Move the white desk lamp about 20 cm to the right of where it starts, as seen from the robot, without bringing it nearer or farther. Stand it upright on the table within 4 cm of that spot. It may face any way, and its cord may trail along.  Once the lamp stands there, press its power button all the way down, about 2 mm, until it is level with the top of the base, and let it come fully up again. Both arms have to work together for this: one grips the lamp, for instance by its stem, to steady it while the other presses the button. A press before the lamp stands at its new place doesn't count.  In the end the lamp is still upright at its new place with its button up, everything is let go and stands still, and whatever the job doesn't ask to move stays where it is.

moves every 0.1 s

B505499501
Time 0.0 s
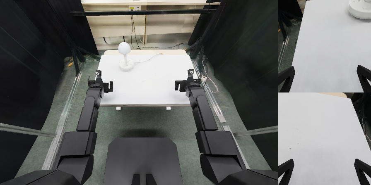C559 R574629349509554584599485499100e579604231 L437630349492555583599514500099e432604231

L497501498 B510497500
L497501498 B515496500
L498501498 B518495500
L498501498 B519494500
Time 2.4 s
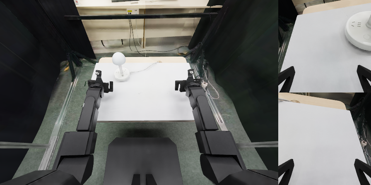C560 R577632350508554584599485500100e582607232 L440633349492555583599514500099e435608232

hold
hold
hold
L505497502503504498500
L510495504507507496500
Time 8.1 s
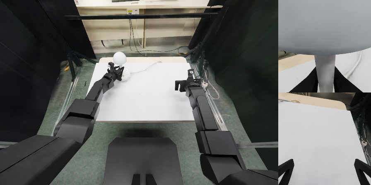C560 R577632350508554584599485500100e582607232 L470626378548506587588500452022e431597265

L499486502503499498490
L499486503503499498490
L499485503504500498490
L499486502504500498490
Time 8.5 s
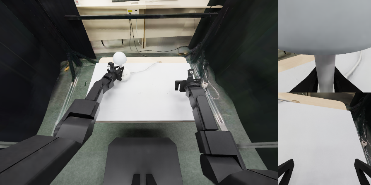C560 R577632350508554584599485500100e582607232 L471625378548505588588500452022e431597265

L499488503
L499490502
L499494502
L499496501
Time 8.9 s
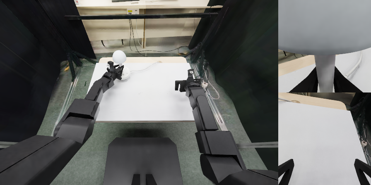C560 R577632350508554584599485500100e582607232 L471623378548502588588500452022e431597265

L499498501
L499498501
L499498501
L499498501
hold
L499498501
L499498501
L499498501
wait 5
R491498502500495501487 L506499500
R482497505500489502487 L511499500500502500490
R477495507500484502473 L522499499500504500490
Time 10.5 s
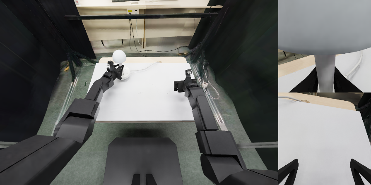C560 R570633350497555583599489511080e583607233 L471622379548502588588500452022e432597265

R477492510500482501480 L533501499499506500490
R478489513501483501466 L544502498499507500490
R476491512501484502478 L550505497499509500490
R482495509500488501489 L542508496498507500490
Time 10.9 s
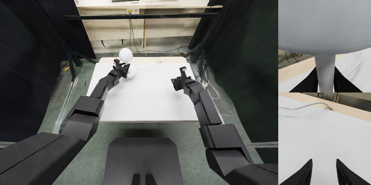C560 R559631353475554580594492534039e589604239 L484619379555500584584499445022e436597268

R483496508500488501481 L539510496498507501490
R478495509500485502480 L540510495498507502490
R482495510500488501489 L540510496497507501490
R484494511500489501490 L544508495498508501490
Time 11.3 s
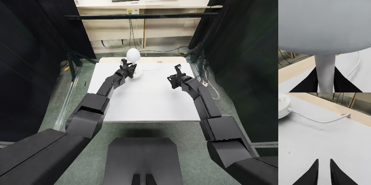C560 R550629356459554574586496551016e591602246 L496620379561500579579499439022e441595272

R481496509500487501489 L545510495498508501490
R483497510500487501495 L543510495498508501490
R485497511500487501496 L544511495498508501490
R486499510500487501500 L542512495498507502490
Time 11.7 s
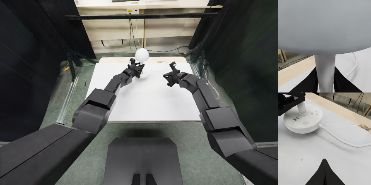C560 R540628359443551564574498568000e592598255 L509620379568499574574500432022e447593277

R489500509499489501500 L538513495497507502490
R490503510499491500500 L529513493498505501490
R491505510499492500500 L519514494498503502490
R492506509499494500500 L514515494497503502490
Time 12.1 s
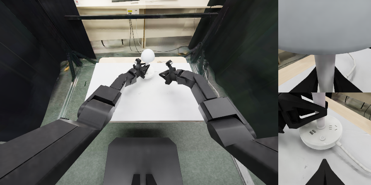C560 R535629362434550555564500577000e592594264 L517621378571499570570499429022e451590281

R493505508500495500500 L513514495498503502490
R493505505500496500500 L512510496499502502490
R493503505 L513510495498502502490
R492502505500497500500 L512511494498502502490
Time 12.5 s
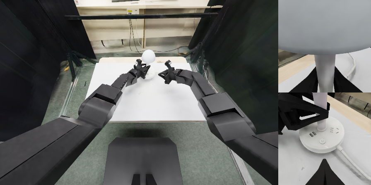C560 R534632363431550552561500580000e592591269 L519623378572500570570499428022e452589283

R488501504500496500500 L510512494498502502490
R488500506500497500500 L510512495
R488500505500497501500 L510512495e505493508
R491500503 L511510494498502501490e504494507
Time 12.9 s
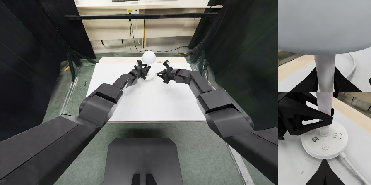C560 R532633364429550550558501582000e591590272 L520624378572500569569499428022e453588285

R494499502 L509509494499503502490
R494497501 L503509496
R494497501 L503509497
R494497501 L503508496
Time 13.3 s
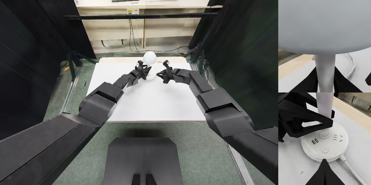C560 R532633365429551549558501582000e591590272 L520625378573500569569500427022e453587286

R494497501 L503506496
R495497501 L503503497
R497497501 L503502497
R499498501 L503502498
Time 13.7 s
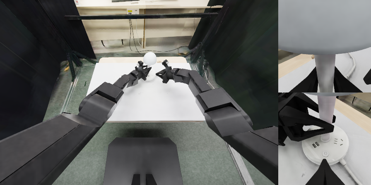C560 R530632365429550549557501582000e590590273 L521626377573501568568500427022e453587286

L503502498
L502501498
hold
hold
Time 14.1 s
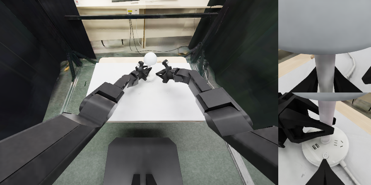C560 R530632365429550549557501582000e590589273 L521626377573502568568499427022e454587286

hold
R498501501
R495502503
R494502505
R496502504
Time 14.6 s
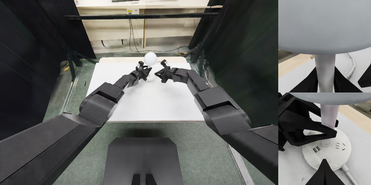C560 R528633366428550549556501583000e589589274 L522626377573502568568499427022e454587286

R498503504
R498504504
R497504504
R495503504
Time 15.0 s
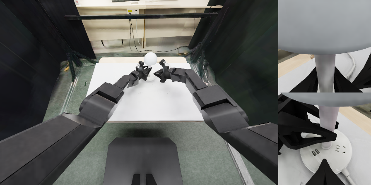C560 R527634367428550549556501583000e587588276 L522626377573502568568499427022e454587285

R497505504
R499504503
R499505502
R499505503
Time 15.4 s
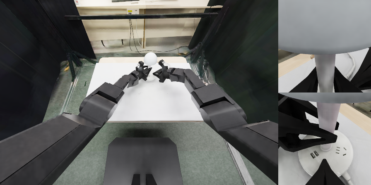C560 R526635368428550549557501582000e586588278 L522626377573502568568499427022e454587285

R499506502
R499506502
R501507501
R501508500
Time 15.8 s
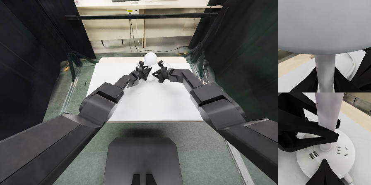C560 R525637369428550549556501583000e585587280 L522626377573502568568499427022e454587285

R501508500
R501507500
R501508500
R502511498
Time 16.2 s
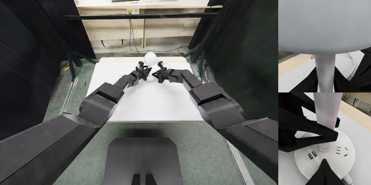C560 R524638370428548549556500583000e584586281 L521626377573502568568500427022e454587285

R502512498
R500500500500500500500
R500500500
hold
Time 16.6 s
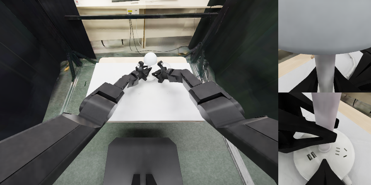C560 R524638370428548549556500583000e584585281 L521626377573502568568500427022e454587285

hold
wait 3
R502493499
R503486498
R507481497
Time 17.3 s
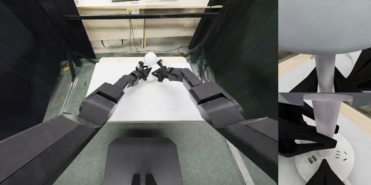C560 R523635370428549548556501583000e585586280 L522626377573502568568499427022e454587285

R511482494
R522486490 L500500501500500501523
R529487488 L500501501500500501523
R533488485 L497500499500500500537
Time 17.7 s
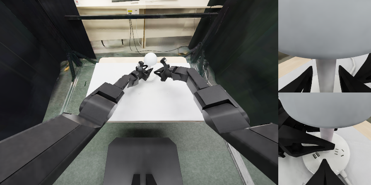C560 R528629366427549548556501583000e589589275 L522626377573501568568500427046e453588285

R534488482 L495501497499500500522
R532489483 L484500487500500501515
R530491485 L471504477499499501506
R522493490 L470508478
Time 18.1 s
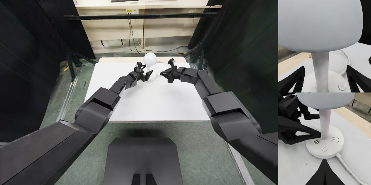C560 R537626361427548549556501583000e596590267 L517626371574502567567500426066e448592278

R517496493 L473504482
R511497494 L480495486
R512498495 L479493487
R513500495 L478502487
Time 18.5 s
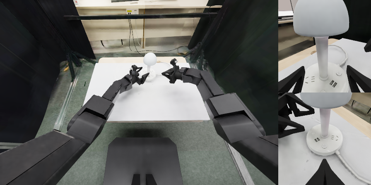C560 R539625359427548549556500583000e597591266 L511624366574501567567500426066e442597270

R512500496 L481505488
R510500497 L488503494
R509500497 L490501496
R509500498 L489503495
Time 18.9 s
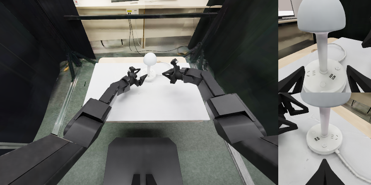C560 R539625359427548549556500583000e598590265 L509624363574501567567500426066e439598266

R510500498 L487504494
R510501498 L486507493
R507501498 L487505494
R502500498 L488504494e489500493
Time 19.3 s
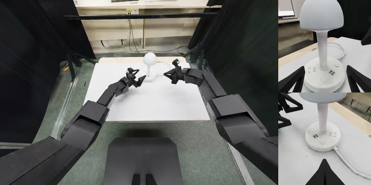C560 R542625358428549549557500582000e599590264 L506624361574501567567500426066e437599264

L489504496
L491507496
L497508496
L498507496
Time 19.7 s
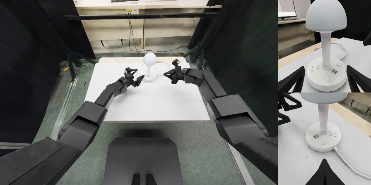C560 R542625358428548549556500583000e599590264 L504623361573500568568500427066e435599263

L498507496
L498507496
L498506497
L497503499
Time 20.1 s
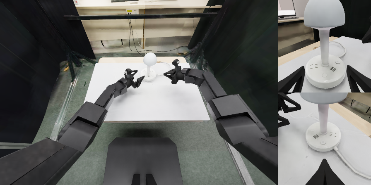C560 R542625358428548549556500583000e599590264 L504624360573501568568500427066e435599263

L498501500
hold
hold
hold
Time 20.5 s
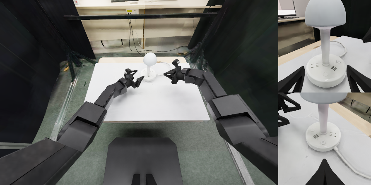C560 R542625358428548549557500582000e599590264 L503625360573502568568500427066e435599263

hold
hold
hold
hold
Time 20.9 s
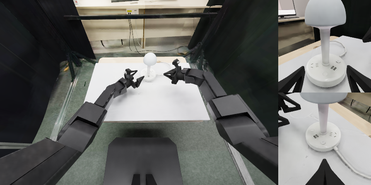C560 R542625358428548549557500582000e599590264 L503625360573502568568500427066e435599263

hold
hold
hold
hold
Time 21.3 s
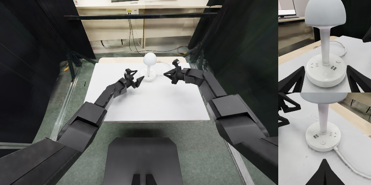C560 R542625358428548549557500582000e599590264 L503625360573502568568500427066e435599263

hold
hold
hold
hold
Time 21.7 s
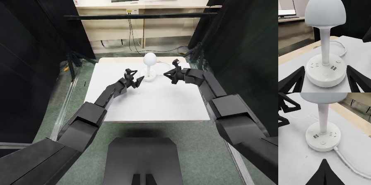C560 R542625358428548549557500582000e599590264 L503625360573502568568500427066e435599263

done
